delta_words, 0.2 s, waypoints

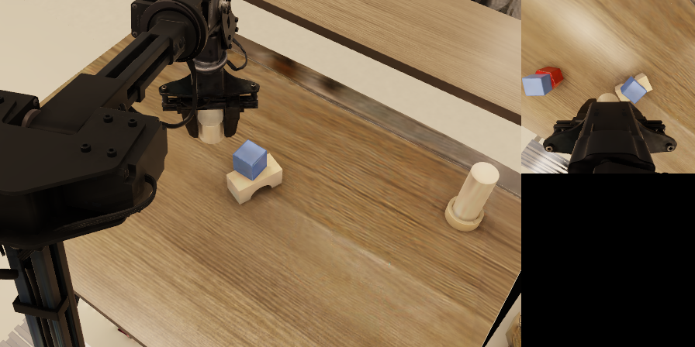R -54 480 413, -1 100 0, 100 1 5, 28. Camera 599, 0 81 58, 100 0 0

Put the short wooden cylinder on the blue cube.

R left 51 up 7 away 8 cw 1 tipright 1 close 28
